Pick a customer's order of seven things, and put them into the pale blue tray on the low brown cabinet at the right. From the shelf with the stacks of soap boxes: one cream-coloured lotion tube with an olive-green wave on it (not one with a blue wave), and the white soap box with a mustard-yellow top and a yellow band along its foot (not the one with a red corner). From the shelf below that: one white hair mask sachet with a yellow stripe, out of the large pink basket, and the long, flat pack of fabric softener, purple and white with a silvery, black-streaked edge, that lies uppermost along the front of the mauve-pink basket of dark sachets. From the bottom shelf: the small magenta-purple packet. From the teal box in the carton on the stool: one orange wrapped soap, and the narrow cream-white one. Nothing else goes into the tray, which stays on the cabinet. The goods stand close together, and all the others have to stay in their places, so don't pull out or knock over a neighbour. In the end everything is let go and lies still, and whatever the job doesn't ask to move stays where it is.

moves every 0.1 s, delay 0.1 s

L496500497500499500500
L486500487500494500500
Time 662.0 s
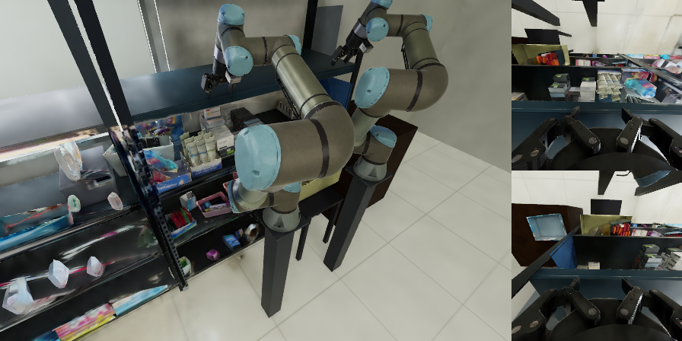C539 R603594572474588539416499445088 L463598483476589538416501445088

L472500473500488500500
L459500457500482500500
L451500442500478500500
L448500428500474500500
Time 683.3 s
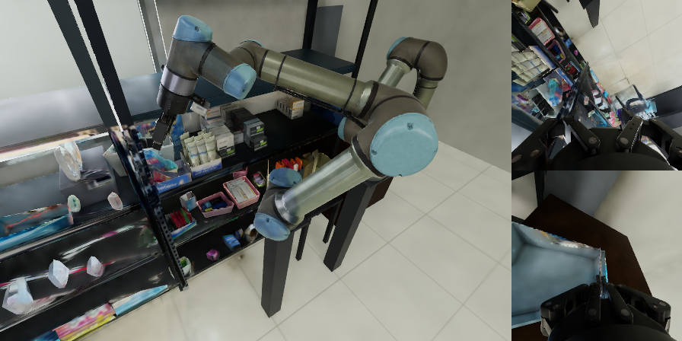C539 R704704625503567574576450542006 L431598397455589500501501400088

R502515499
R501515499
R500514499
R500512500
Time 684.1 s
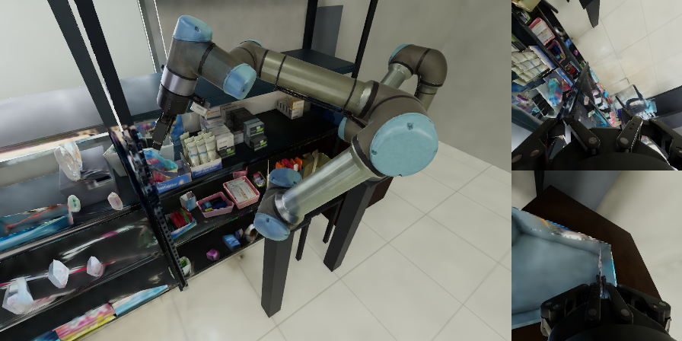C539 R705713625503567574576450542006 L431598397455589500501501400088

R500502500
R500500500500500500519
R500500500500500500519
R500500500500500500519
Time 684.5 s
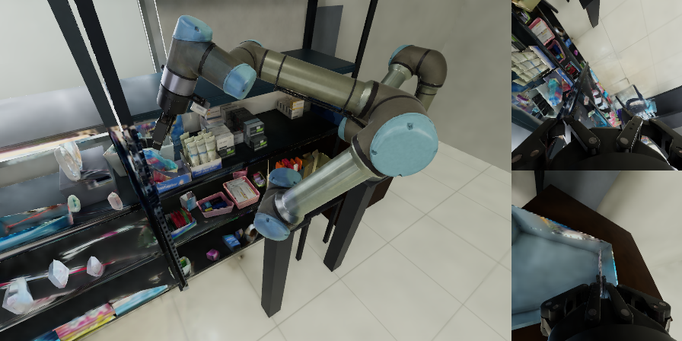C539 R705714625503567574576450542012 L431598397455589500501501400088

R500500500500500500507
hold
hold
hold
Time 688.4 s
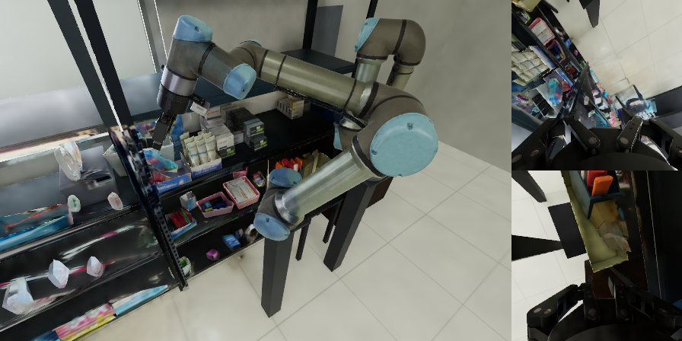C539 R634707566505598519473483595038 L431598397455589500501501400088

hold
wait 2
R496500500500497500500
R485502499499489499500
R469504498499478498500
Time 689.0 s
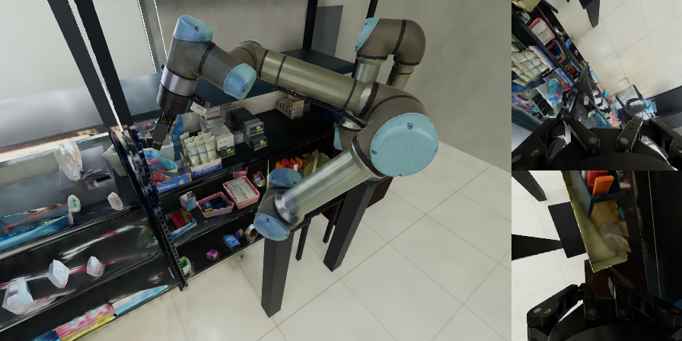C539 R633707566505598519471483594038 L431598397455589500501501400088

R453507495499466497500
R442509491499456496500
R432511484499448495500
R426512476500444494500
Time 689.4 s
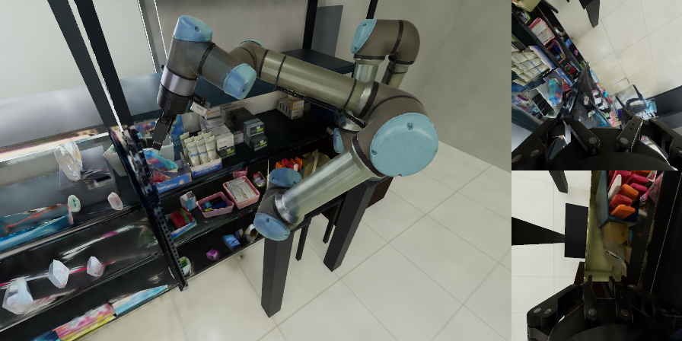C539 R616710563500598519433486573038 L431598397455589500501501400088

R424513467501441493500
R426514459501440493500
R431514453501441494500
R439513450501444495500
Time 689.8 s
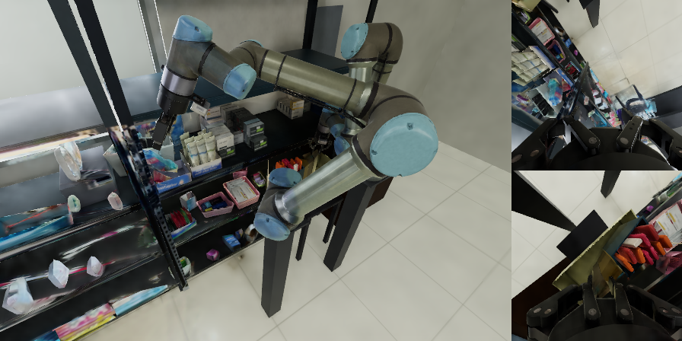C539 R590715551495598517401493509038 L431598397455589500501501400088

R448512450502450495500
R459510455502457496500
R471508464502468497500
R483505478501480498500
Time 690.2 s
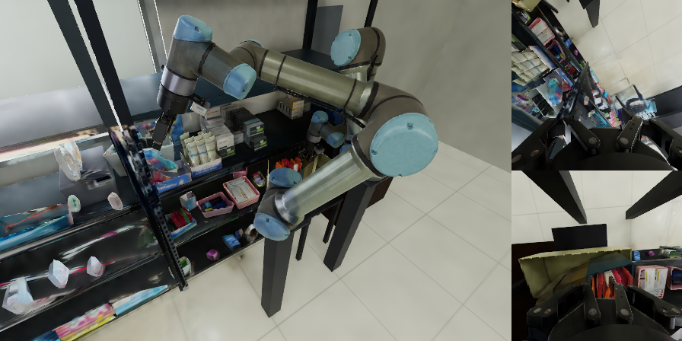C539 R572719533490598515413499450038 L431598397455589500501501400088

R492502490500491499500
R498500498
hold
hold
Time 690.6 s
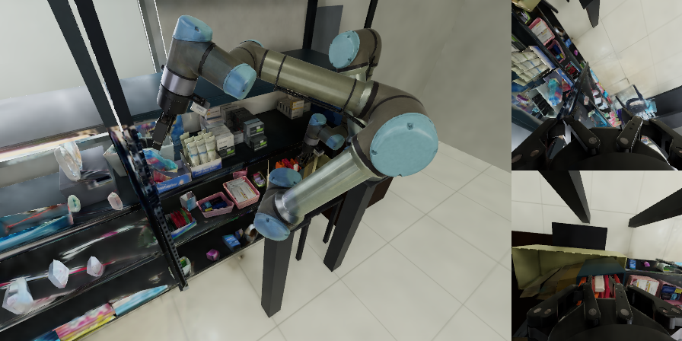C539 R569720529490599513420500440038 L431598397455589500501501400088

hold
R498505502
R497510503
R497515503
R498515503
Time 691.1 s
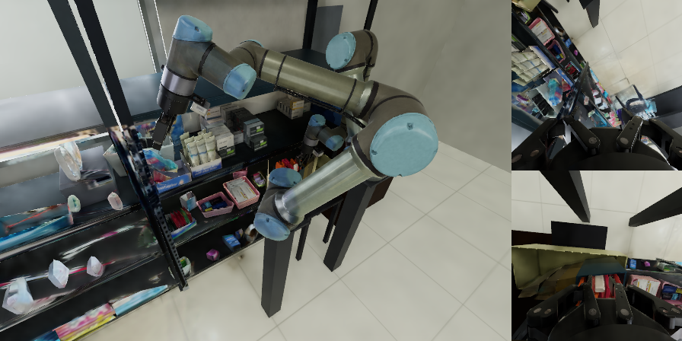C539 R568722530490599514420500440038 L431598397455589500501501400088

R497515503
R497514503
R497514503
R497514503500501500500
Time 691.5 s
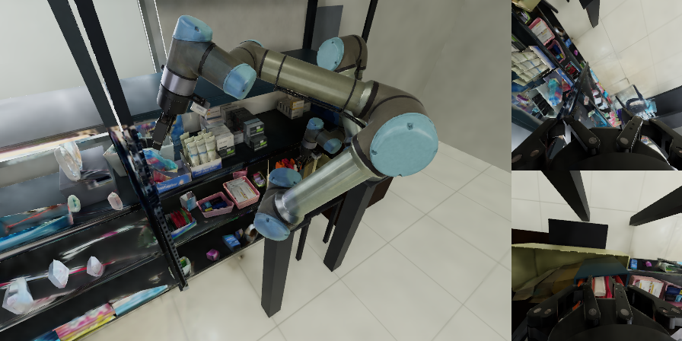C539 R567727531490599514420500440038 L431598397455589500501501400088

R496514505
R495512507
R494509508
R493505509
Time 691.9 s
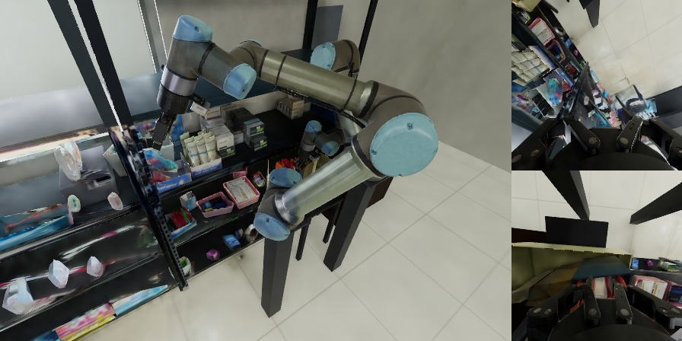C539 R565731533490599514420500440038 L431598397455589500501501400088

R494503508
R495502507
R496501506
R496500505
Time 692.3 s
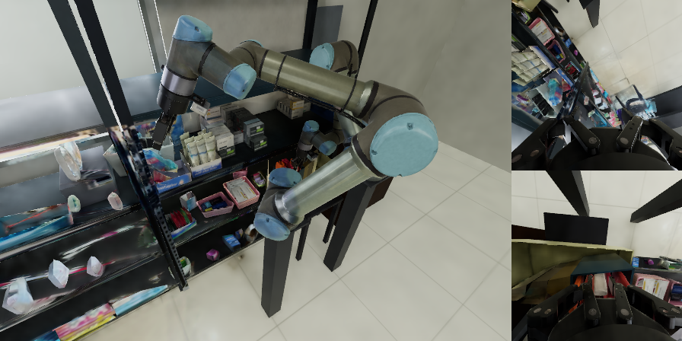C539 R563733536490599514420500440038 L431598397455589500501501400088

R498500503
R499499502
R500500500500500500463
R500500500500500500463
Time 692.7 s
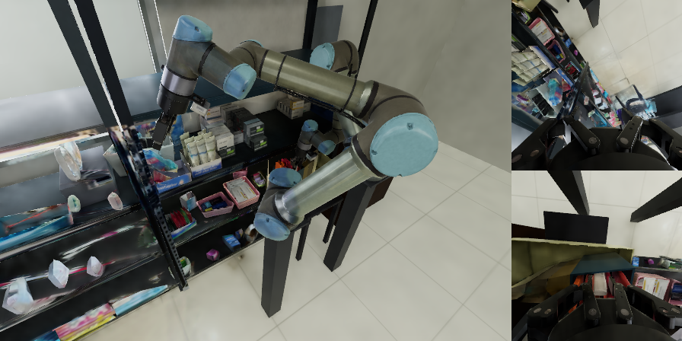C539 R563733537490599514420500440037 L431598397455589500501501400088

R500500500500500500465
R500500500500500500471
R500500500500500500471
R500500500500500500471
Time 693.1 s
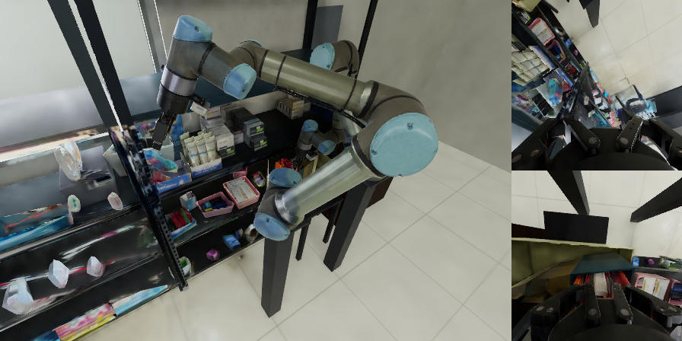C539 R563733537490599514420500440030 L431598397455589500501501400088

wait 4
R501495499
R502489498
R501484498
R501484499
R500485499
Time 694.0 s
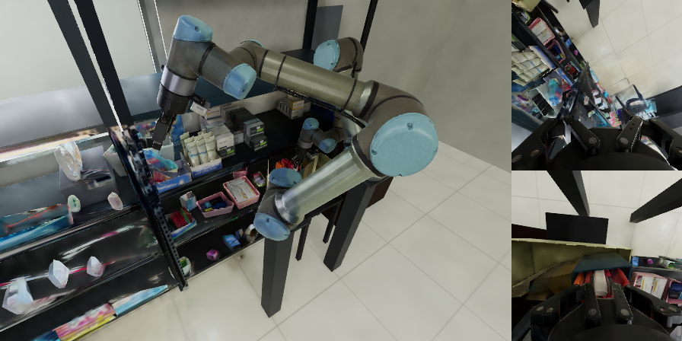C539 R563729536490599514420500440030 L431598397455589500501501400088

R501485498
R501484499
R501484498
R501484499
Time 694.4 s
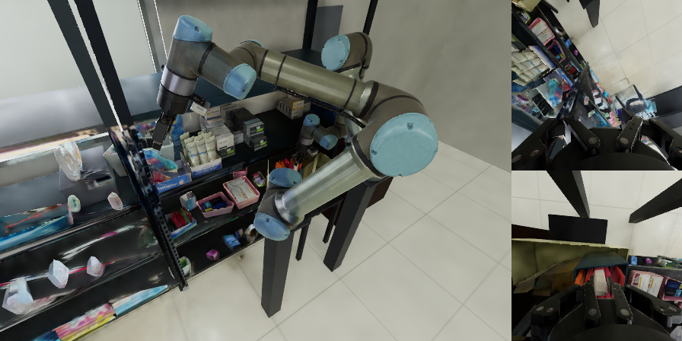C539 R563723536490599514420500440030 L431598397455589500501501400088

R501485498
R501485498
R502485497
R503485495
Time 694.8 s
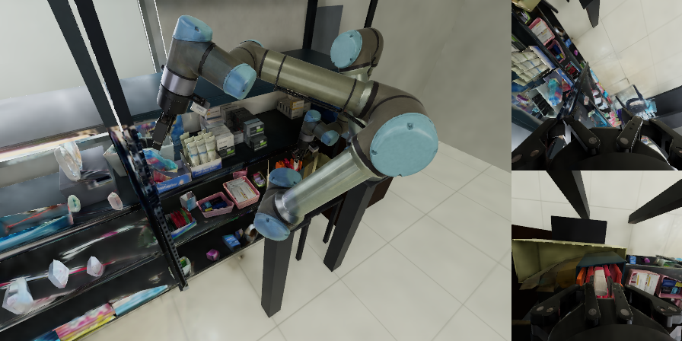C539 R563718536490599514420500440030 L431598397455589500501501400088

R504486494
R505488493
R507489492
R508490491
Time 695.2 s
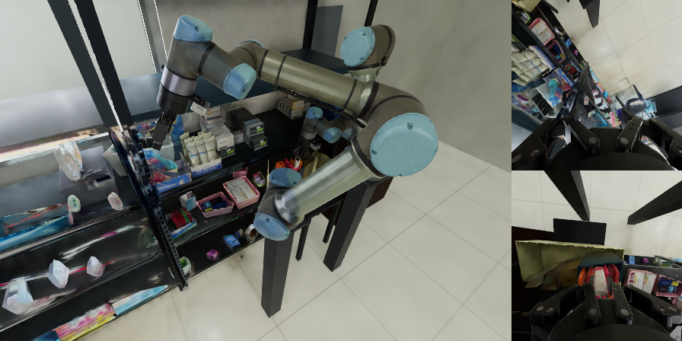C539 R565713534490599514420500440030 L431598397455589500501501400088

R509490491
R509490491
R509490491
R509490491
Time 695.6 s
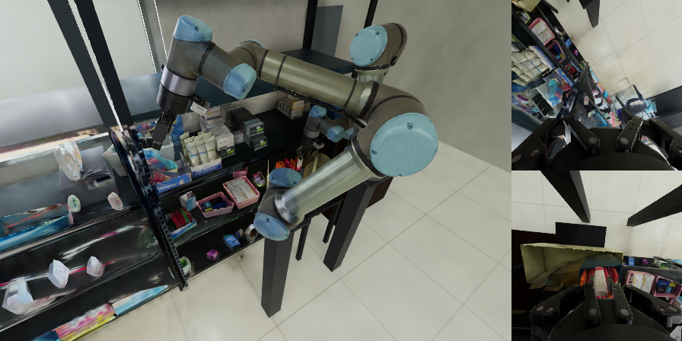C539 R568709530490599514420500440030 L431598397455589500501501400088

R509491491
R506494494
R502498497
hold
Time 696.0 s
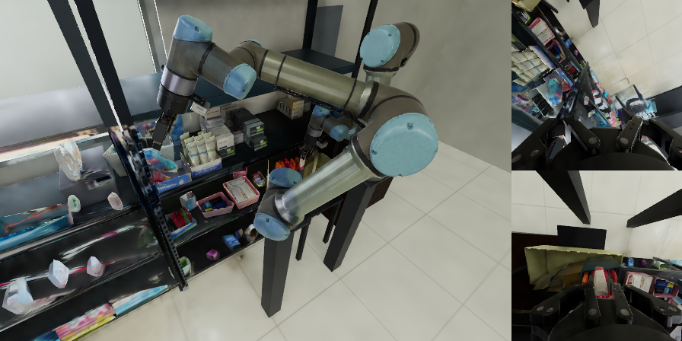C539 R570706528490599514420500440030 L431598397455589500501501400088

hold
R501500500
R504501503498500500490
R510503506497499500490
R515504510495499500490
R520505512494499500490
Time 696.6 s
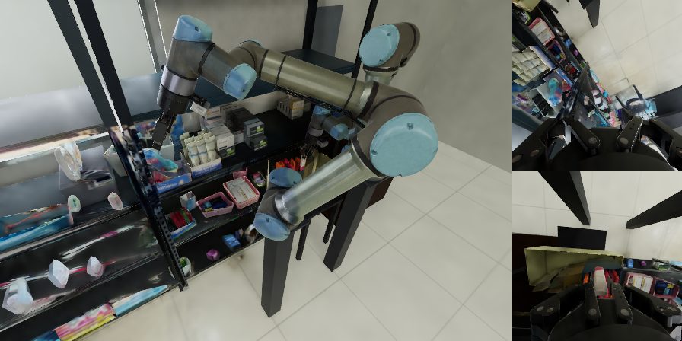C539 R572707529490599511420498440030 L431598397455589500501501400088

R524505514492500500490
R527505514491500502490
R530504514490500504490
R531503514490500506490
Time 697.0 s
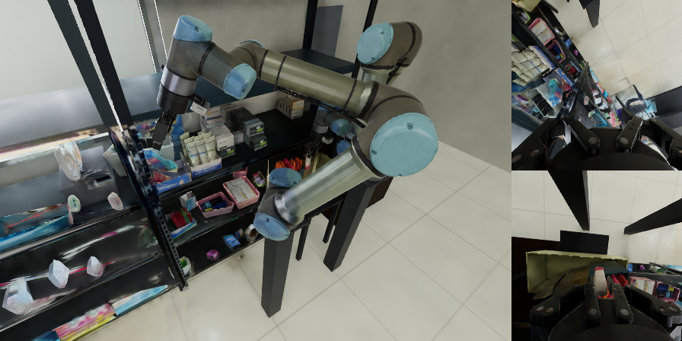C539 R581709534489599501420492440030 L431598397455589500501501400088

R532502514490501508490
R531500513491502510490
R531498513493502513490
R530496514495503515490
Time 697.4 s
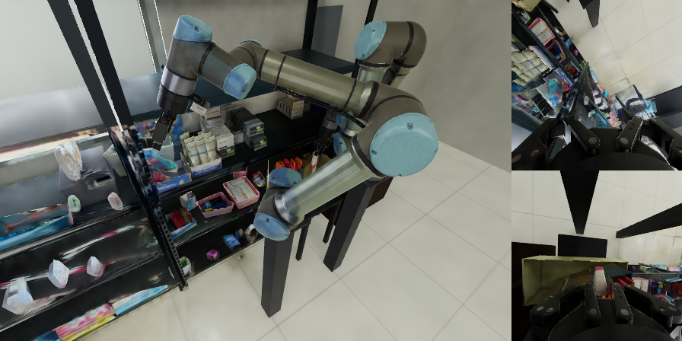C539 R592709539478597489421476443030 L431598397455589500501501400088

R530494514497504517490
R528491515500505518490
R528489517503506518490
R527488518506507518490
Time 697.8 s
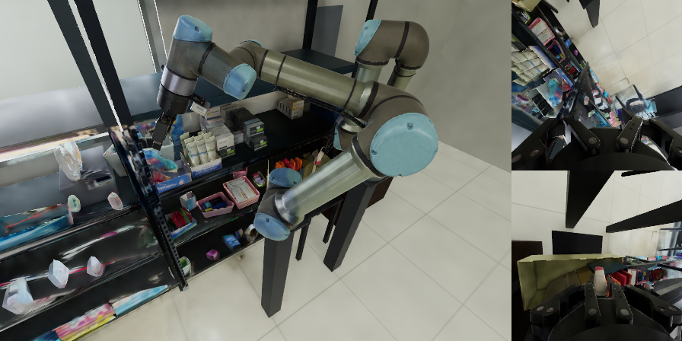C539 R603707545458590488426458448030 L431598397455589500501501400088

R528486520509509517490
R528485521512509516490
R529484521513510514490
R529484520514510512490
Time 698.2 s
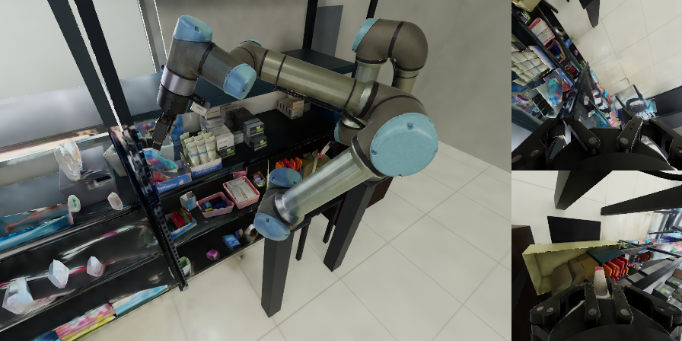C539 R613702552439579503430449450030 L431598397455589500501501400088

R530484519515511510490
R529485517515511508490
R527487515513510506490
R524488513511509504490
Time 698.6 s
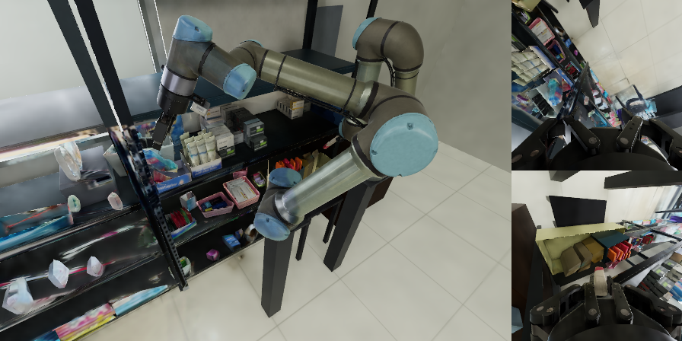C539 R624696559432568526430449450030 L431598397455589500501501400088

R520490511509507503490
R516492508507506501490
R510496504505503501490
R505498502
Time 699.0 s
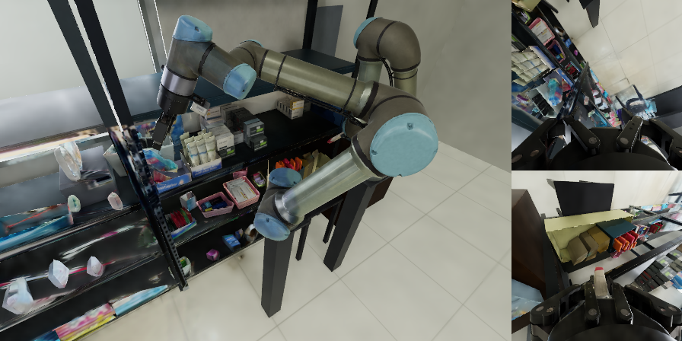C539 R631693563432563539427452450030 L431598397455589500501501400088

hold
hold
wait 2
R507499505501501499490
R527497518503503497490
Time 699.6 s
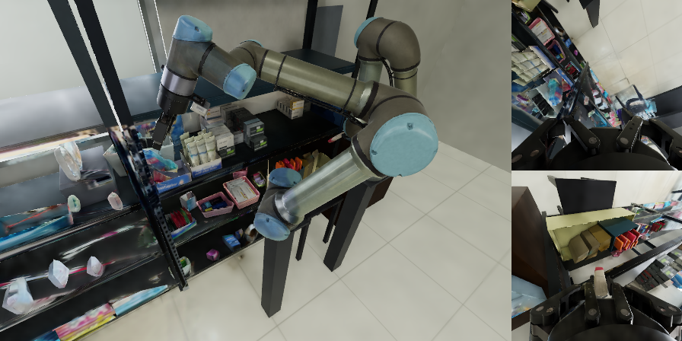C539 R632692563432562540427453450030 L431598397455589500501501400088

R555495538507505494490
R580493557511506491490
R597494571515507490490
R605496580518507489490
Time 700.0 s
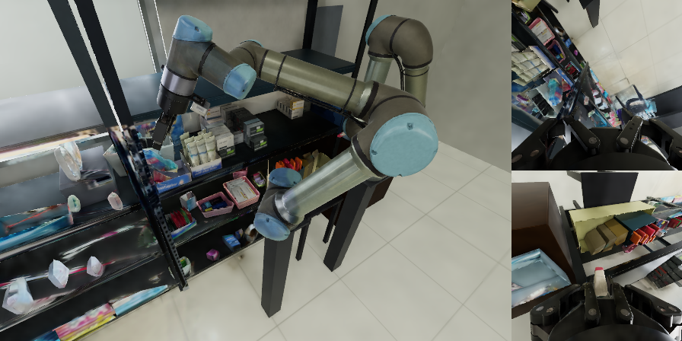C539 R652690578440562550421464451030 L431598397455589500501501400088

R605501583520507490490
R596504582520505490490
R583509574519504492490
R565510563517502493490
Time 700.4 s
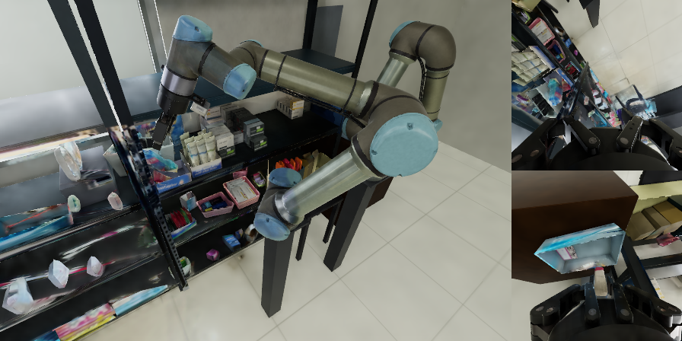C539 R689691608453555569414487451030 L431598397455589500501501400088

R546511546514501495490
R526508528509500497490
R511505512504500499490
R502502503
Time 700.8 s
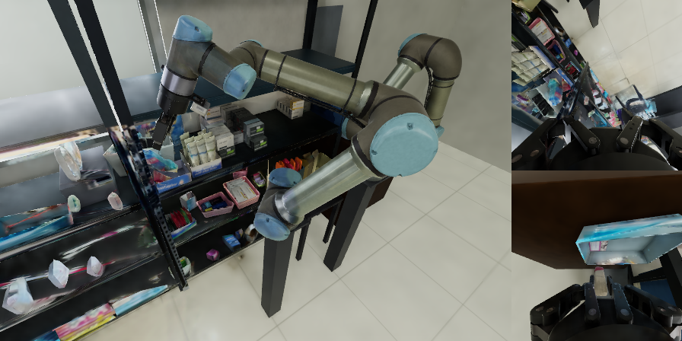C539 R705694623456545578413500451030 L431598397455589500501501400088

hold
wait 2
R500505502
R501510504
R501514505
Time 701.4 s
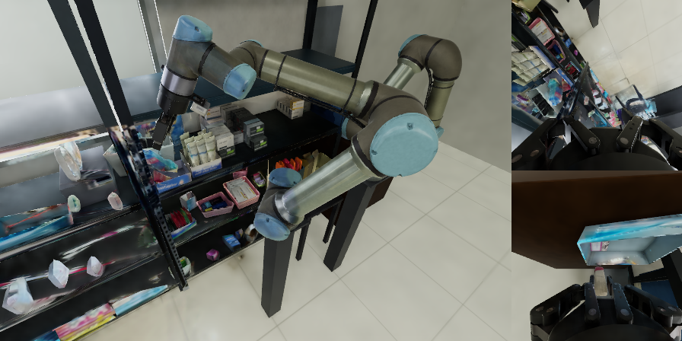C539 R705695624456545578413500451030 L431598397455589500501501400088

R501514505
R500514505
R501514505
R501514505
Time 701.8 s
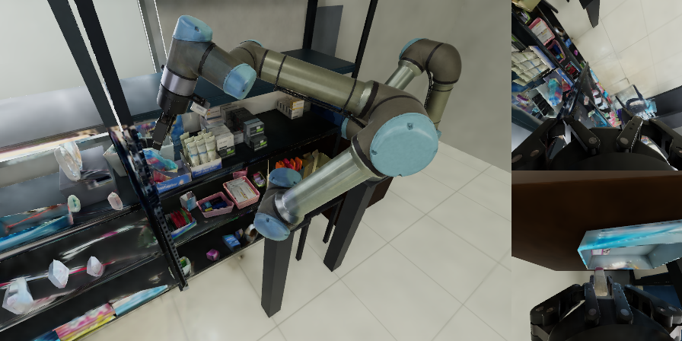C539 R705700626456545578413500451030 L431598397455589500501501400088

R501514505
R501515504
R501515502
R500514501
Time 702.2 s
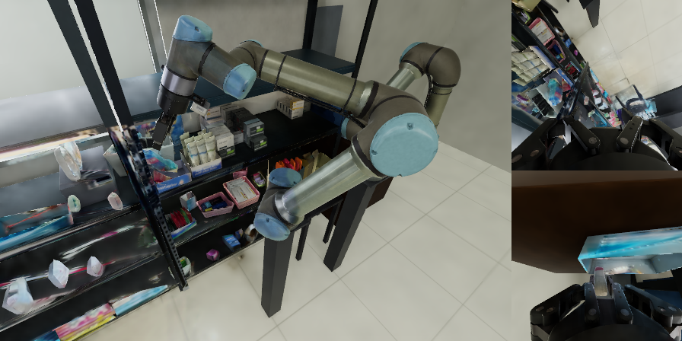C539 R706705627456545578413500451030 L431598397455589500501501400088

R500513500
R500511500
R500510500
R501507500
